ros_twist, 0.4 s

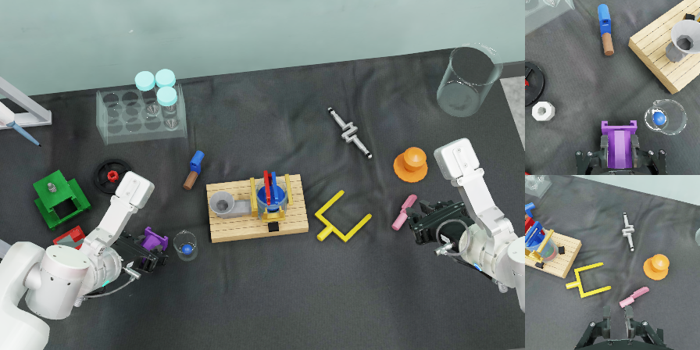R 444 -209 173, 66 26 -71, 37 -93 0, 17. L 484 223 35, 46 -35 -82, -59 -81 1, 27. Camera 86 69 1083, 44 -5 -90, -11 -99 0

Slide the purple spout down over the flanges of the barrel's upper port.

right_twist: {linear: {x: 0.000, y: 0.000, z: 0.000}, angular: {x: 0.00, y: 0.00, z: 0.00}}
right_gripper: {position: 0.017}
left_twist: {linear: {x: 0.000, y: 0.001, z: 0.029}, angular: {x: 0.00, y: 0.00, z: 0.00}}
left_gripper: {position: 0.000}
